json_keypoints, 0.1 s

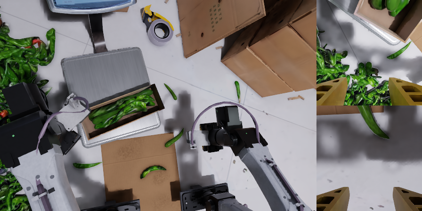R 246 -187 137, -2 0 -100, 100 1 -2, 45. L 311 302 248, -1 -1 -100, -68 -73 2, 45. Camera 314 177 851, 9 -26 -96, -9 -96 25
{"right": {"points": [248.5, -187.9, 257.5, 213.4, -187.8, 138.3, 278.0, -186.9, 136.7]}, "left": {"points": [312.5, 303.0, 368.3, 288.8, 277.9, 248.8, 333.1, 325.3, 247.7]}}

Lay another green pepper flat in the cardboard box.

{"right": {"points": [243.5, -169.7, 245.5, 209.6, -173.7, 126.0, 273.9, -165.1, 125.0]}, "left": {"points": [298.5, 334.1, 376.5, 276.2, 310.3, 256.5, 319.1, 359.2, 256.5]}}
